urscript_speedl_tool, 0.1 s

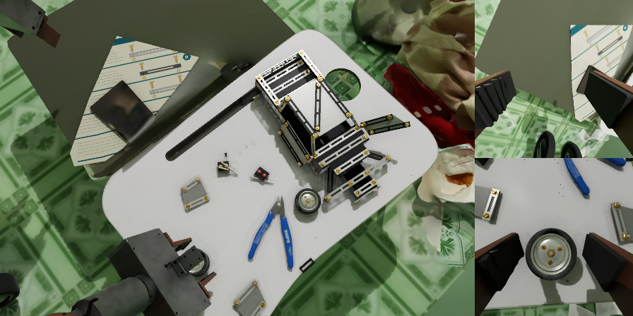R -78 678 22, 38 88 29, 60 0 -80, 64. L -377 599 427, 22 97 11, 91 -16 -37, 72. Camera 719, -1 96 29, 100 1 0

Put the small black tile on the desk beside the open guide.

speedl(in_tool([0.003, 0.005, 0.007, 0.00, 0.00, 0.00]), a=5) # right
rq_move(31) # right
speedl(in_tool([0.000, 0.000, 0.000, 0.00, 0.00, 0.00]), a=5) # left
rq_move(0) # left
